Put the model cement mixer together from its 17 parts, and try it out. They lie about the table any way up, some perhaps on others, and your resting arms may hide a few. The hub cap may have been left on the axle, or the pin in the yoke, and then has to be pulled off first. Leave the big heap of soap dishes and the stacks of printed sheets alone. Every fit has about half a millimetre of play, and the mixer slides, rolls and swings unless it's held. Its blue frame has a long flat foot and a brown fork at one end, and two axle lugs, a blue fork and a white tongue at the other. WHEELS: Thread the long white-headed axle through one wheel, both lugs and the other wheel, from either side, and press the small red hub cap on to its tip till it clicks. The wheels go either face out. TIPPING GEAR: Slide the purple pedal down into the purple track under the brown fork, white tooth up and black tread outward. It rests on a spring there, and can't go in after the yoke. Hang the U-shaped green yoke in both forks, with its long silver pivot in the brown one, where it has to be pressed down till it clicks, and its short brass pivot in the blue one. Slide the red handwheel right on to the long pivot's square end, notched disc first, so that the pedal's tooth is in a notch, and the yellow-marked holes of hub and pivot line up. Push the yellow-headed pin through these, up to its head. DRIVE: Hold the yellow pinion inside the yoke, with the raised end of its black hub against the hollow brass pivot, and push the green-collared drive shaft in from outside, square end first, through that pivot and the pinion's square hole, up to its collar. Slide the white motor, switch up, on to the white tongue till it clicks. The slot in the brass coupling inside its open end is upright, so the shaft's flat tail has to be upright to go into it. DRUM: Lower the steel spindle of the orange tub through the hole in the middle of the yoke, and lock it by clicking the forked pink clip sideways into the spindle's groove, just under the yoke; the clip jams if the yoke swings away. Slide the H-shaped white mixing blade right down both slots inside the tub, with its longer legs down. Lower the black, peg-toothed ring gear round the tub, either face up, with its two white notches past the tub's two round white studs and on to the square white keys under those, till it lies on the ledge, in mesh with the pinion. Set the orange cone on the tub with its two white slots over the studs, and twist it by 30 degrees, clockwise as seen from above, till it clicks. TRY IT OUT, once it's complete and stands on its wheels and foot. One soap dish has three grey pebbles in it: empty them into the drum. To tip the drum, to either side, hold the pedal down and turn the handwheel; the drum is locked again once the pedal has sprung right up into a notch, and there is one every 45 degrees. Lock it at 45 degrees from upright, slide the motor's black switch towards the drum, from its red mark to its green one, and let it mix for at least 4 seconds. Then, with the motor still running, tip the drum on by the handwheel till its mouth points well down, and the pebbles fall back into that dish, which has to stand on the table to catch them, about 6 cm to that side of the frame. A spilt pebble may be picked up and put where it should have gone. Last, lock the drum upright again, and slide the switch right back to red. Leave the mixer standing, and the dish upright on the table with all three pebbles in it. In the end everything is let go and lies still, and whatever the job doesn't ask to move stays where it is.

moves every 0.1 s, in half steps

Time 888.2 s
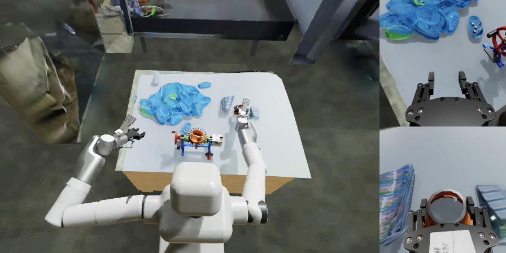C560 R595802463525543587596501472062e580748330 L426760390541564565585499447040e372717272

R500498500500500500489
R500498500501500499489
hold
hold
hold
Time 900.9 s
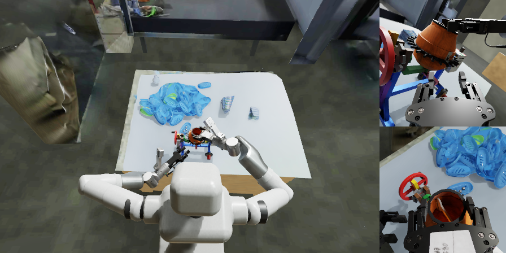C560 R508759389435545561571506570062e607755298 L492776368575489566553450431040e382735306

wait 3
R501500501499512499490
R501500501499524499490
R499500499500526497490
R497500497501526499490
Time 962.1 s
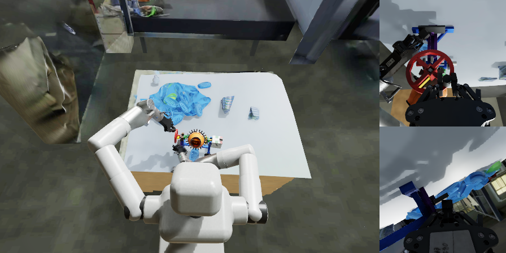C560 R479806389477557578411455507000e566736340 L472775400550586493515500599013e406694337

R499486501
R494482503
R496478504
R495476506
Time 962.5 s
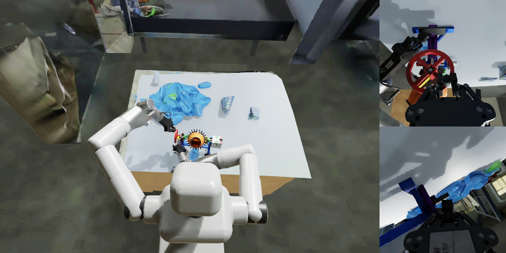C560 R479804389477558578411455507000e567735340 L472775400550586493515500599013e406694337

R496478504
R497482506
R497486506
R496486507
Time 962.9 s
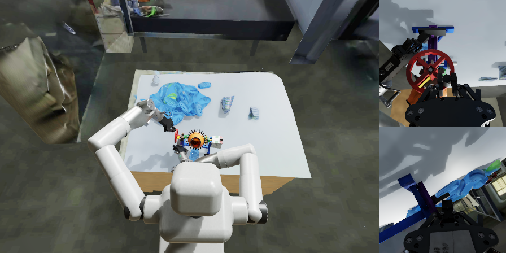C560 R479803388477558578411455507000e567735340 L472775400550586493515500599013e406694337

R495486506
R495486506
R496492504
R497496503
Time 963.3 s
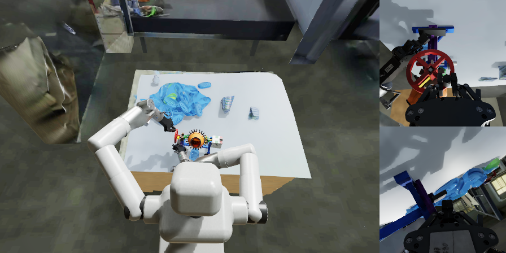C560 R478802389477557579411454507000e567734340 L472775400550586493515500599013e406694337

R499496501
R499496501
R499498501
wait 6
R505484480
R512468459
R517450436494498497500
R520440426491496495500
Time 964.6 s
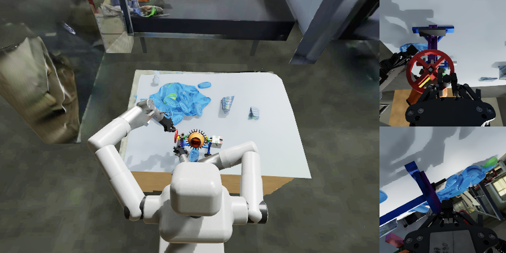C560 R481795380478560577411456508000e570728341 L472775400550586493515500599013e406694337

R528422430486492492500
R536414435478490488500e536398506
R548402458478492488500e551386496
R554394474483490486500
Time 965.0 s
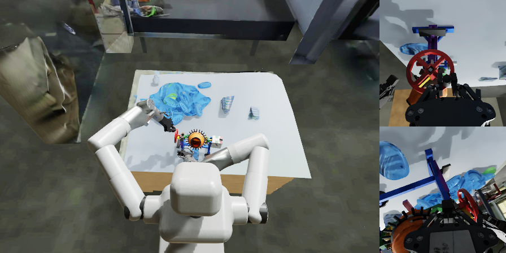C560 R490780367480574564406466510000e578711341 L472775400550586493515500599013e406694337

R568398492480492486500
R571402504478492488500
R578406519480494489500e582418442
R583412526480494489500e572416438
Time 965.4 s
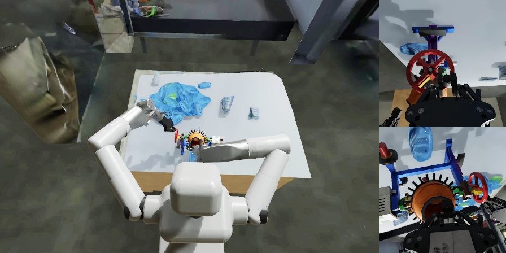C560 R504764366484586548403477508000e594699333 L472775400550586493515500599013e406694337

R592416543484494488500
R593426544481494488500
R583446540481496488500
R570458539484498491500e515458470
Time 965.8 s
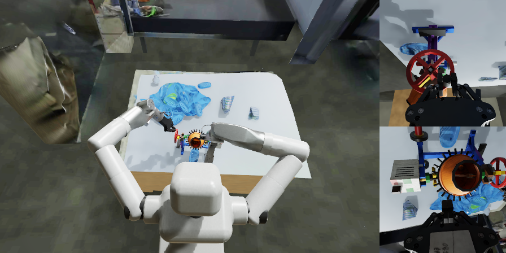C560 R521752372489594534401487505000e603691324 L472775400550586493515500599013e406694337

R565468533484498491500e505454474
R545476526493500493500
R546490524496500496500
R559498522494498497500
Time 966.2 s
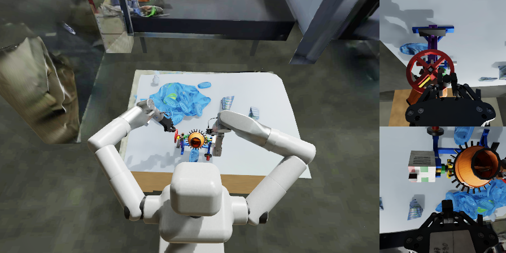C560 R531748377493596528400492503000e604686320 L472775400550586493515500599013e406694337

R573498530494500497500e518482470
R544500517e505470477
R544514514
R550532511
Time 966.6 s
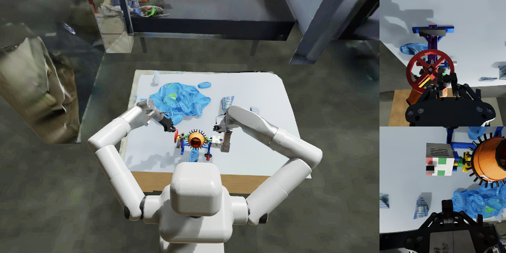C560 R541749382494596527400493503000e607684315 L472775400550586493515500599013e406694337

R563546510
R547558497e519506480
R531566488e514502483
R525558485
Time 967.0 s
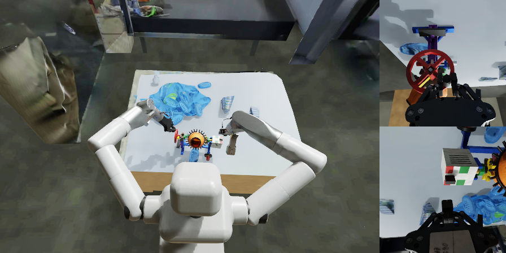C560 R549760382494596526400493503000e611687312 L472775400550586493515500599013e406694337

R518546487
R510540490
R503534491
R501528493e497496503
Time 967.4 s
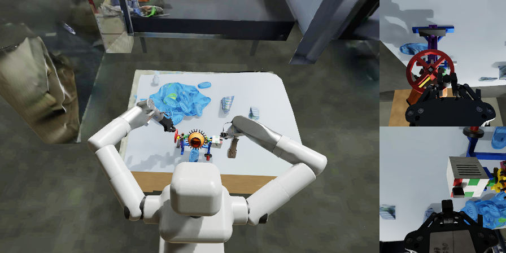C560 R551768381494596526400492503000e613690311 L472775400550586493515500599013e406694337

R501524493e496492502
R503518497
R501514496
R501516496
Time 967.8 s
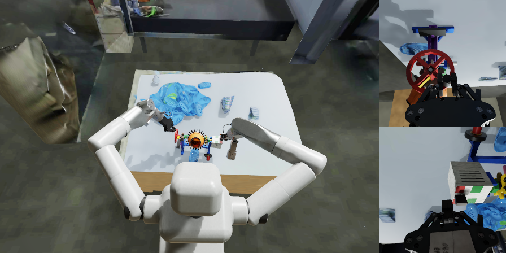C560 R551771380494596526400493503000e612689311 L472775400550586493515500599013e406694337

R501516496
R501516496
R500510494
R501506496
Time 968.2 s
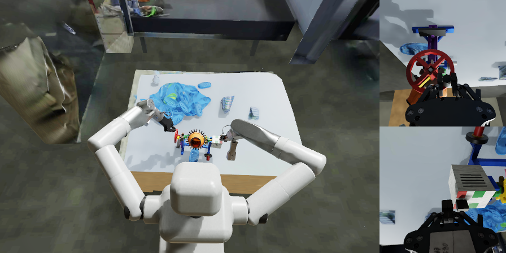C560 R551773380494596526400493503000e612690312 L472775400550586493515500599013e406694337

hold
hold
R492502500
R483502500
R477502501
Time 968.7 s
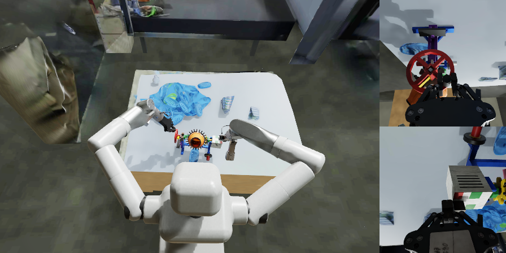C560 R550773380494596526400493503000e612690313 L472775400550586493515500599013e406694337

R477502503
R477502503
R479500502
R484500502
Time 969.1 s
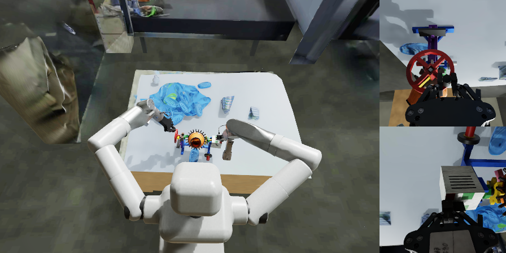C560 R546773381494596526400493503000e609689316 L472775400550586493515500599013e406694337

R486500500
R484500502499502499500
R483500500
R487500502
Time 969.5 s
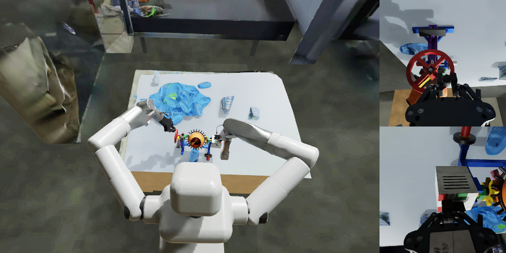C560 R544774381495597525400494504000e607688318 L472775400550586493515500599013e406694337

R494500500
hold
hold
hold
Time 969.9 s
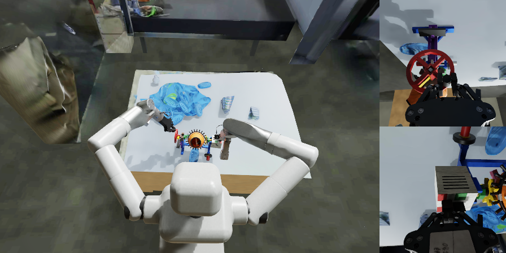C560 R543774381495597525400494504000e607688318 L472775400550586493515500599013e406694337

hold
hold
hold
hold
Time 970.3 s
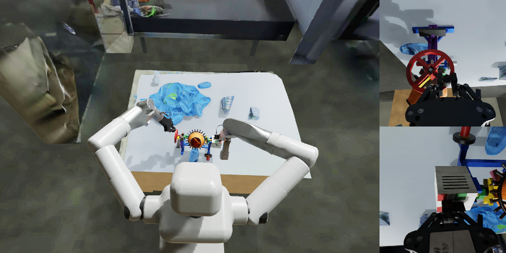C560 R543774381495597525400494504000e607688318 L472775400550586493515500599013e406694337

hold
hold
hold
hold
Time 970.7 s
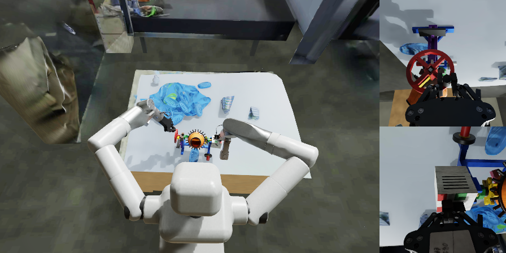C560 R543774381495597525400494504000e607688318 L472775400550586493515500599013e406694337

hold
hold
hold
hold
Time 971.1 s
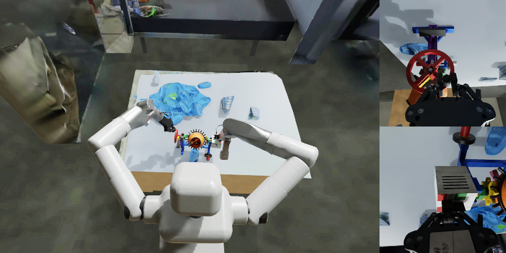C560 R543774381495597525400494504000e607688318 L472775400550586493515500599013e406694337

hold
hold
hold
hold
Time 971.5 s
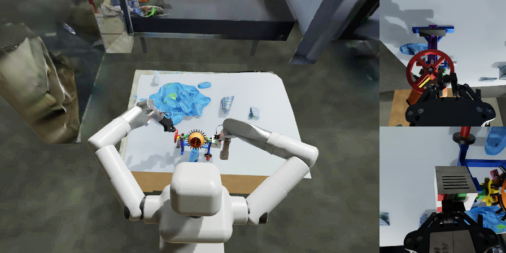C560 R543774381495597525400494504000e607688318 L472775400550586493515500599013e406694337

hold
hold
hold
hold
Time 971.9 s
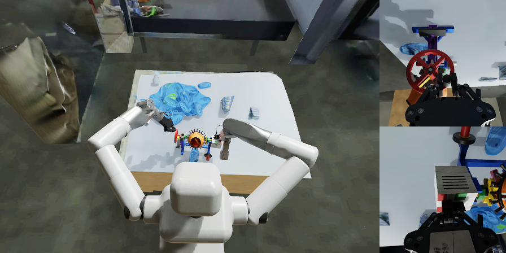C560 R543774381495597525400494504000e607688318 L472775400550586493515500599013e406694337

hold
hold
hold
hold
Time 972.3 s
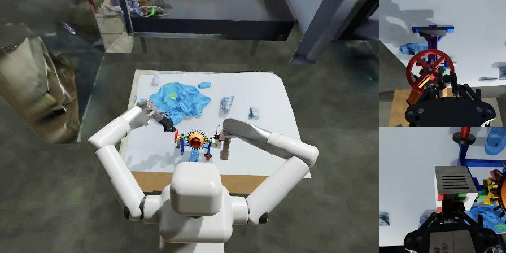C560 R543774381495597525400494504000e607688318 L472775400550586493515500599013e406694337

hold
hold
hold
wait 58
R510476498
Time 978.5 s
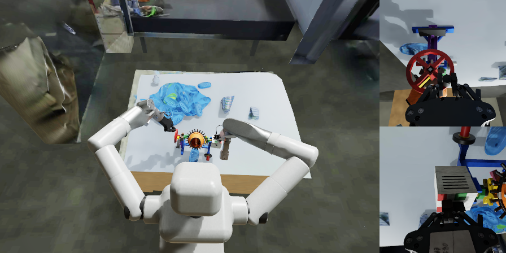C560 R543773381495597525400493504000e607688317 L472775400550586493515500599013e406694337

R518452498
R510420501510504504500
R500404503519508507500
R470402499523508511500
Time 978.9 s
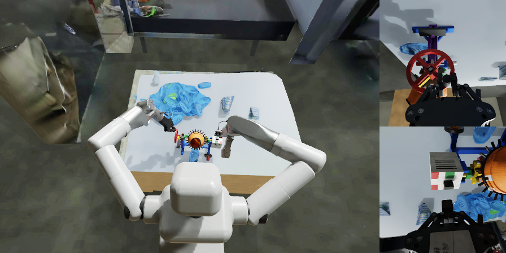C560 R541758380490594532401488506000e610684312 L472775400550586493515500599013e406694337

R450406497524508512500
R442436492521508509500
R440460493519506507500
R440474490514504505500
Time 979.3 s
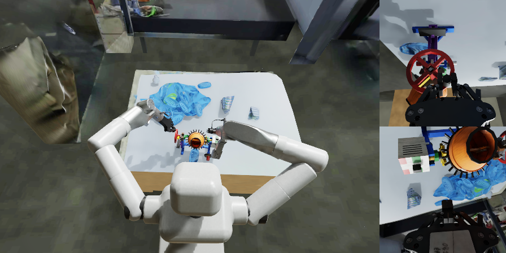C560 R528745379484587546403478508000e608680311 L472775400550586493515500599013e406694337

R466484495509504503500e479472505
R463496495509504503500e475472509
R452502499511508502500
R438506493513506504500
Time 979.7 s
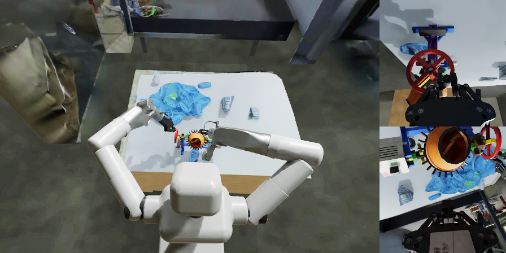C560 R517743378482583553404473509000e602675314 L472775400550586493515500599013e406694337

R463506495507502501500
R465518497507502501500
R452524501510506504500
R439534492510504504500
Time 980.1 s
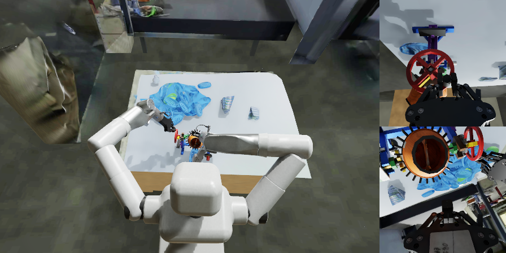C560 R506746377480578560405469509000e594673320 L472775400550586493515500599013e406694337

R466524495506502503500
R470534497504502501500
R462542505509506503500
R452558499509506503500
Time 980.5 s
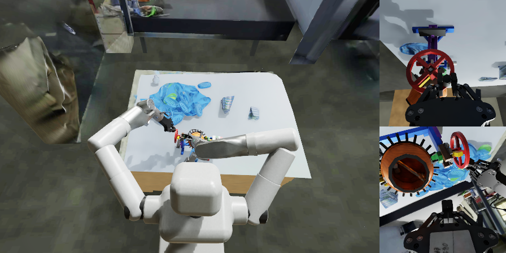C560 R496752377478573565407464508000e585675327 L472775400550586493515500599013e406694337

R474540498504504501500
R480546501504504501500
R476554508509506503500
R470574502507504501500
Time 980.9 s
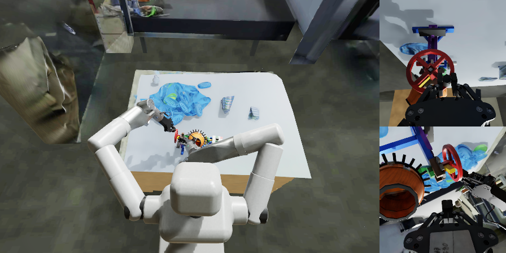C560 R489760377476568570409460508000e575679334 L472775400550586493515500599013e406694337

R484550502
R490554505503504500500
R486560512507506501500
R486580506506506500500
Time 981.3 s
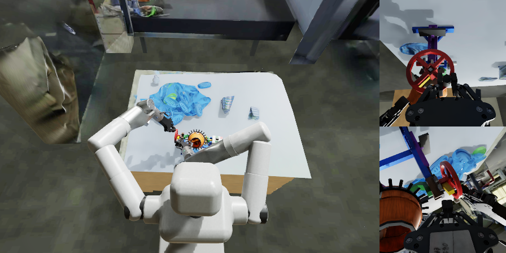C560 R484770378476564573410458507000e566685339 L472775400550586493515500599013e406694337

R493554504e477554522
R499556507503504500500e486560520
R498568511504506504500
R499586510504506501500
